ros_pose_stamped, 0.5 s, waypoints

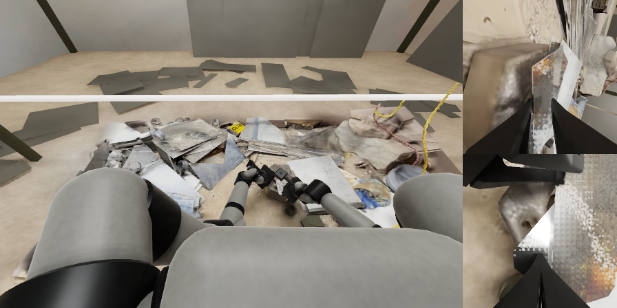R 453 -197 79, 46 15 -88, 66 -72 22, 0. L 534 -147 90, 50 -66 -56, 34 -44 83, 22. Base. Camera 63 59 738, 69 0 -72, 1 -100 0
right_pose: {position: {x: 0.4526, y: -0.1968, z: 0.0786}, orientation: {x: 0.894, y: 0.373, z: 0.247, w: 0.019}}
right_gripper: {position: 0.0000}
left_pose: {position: {x: 0.5341, y: -0.1470, z: 0.0905}, orientation: {x: 0.834, y: 0.286, z: 0.148, w: 0.447}}
left_gripper: {position: 0.0216}
base: {forward: 0.0000, left: 0.0000, turn_left: 0.000}

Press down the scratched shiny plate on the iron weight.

right_pose: {position: {x: 0.4325, y: -0.1955, z: 0.1162}, orientation: {x: 0.894, y: 0.375, z: 0.245, w: 0.015}}
left_pose: {position: {x: 0.5129, y: -0.1210, z: 0.1213}, orientation: {x: 0.839, y: 0.225, z: 0.125, w: 0.479}}
left_gripper: {position: 0.0222}
